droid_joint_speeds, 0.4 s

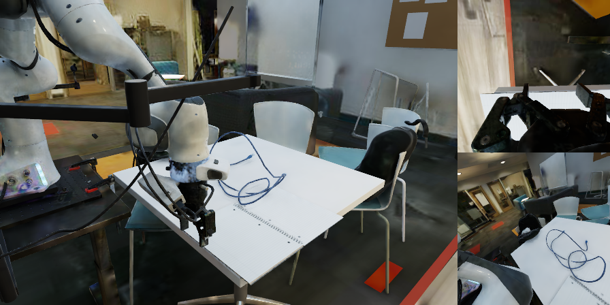R joints -80 36 12 -112 -11 147 -62, 231 -564 68, 0 1 -100, 1 100 1, 79. Camera -108 -1094 534, 60 71 -37, 76 -65 -1

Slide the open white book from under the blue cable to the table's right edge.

done
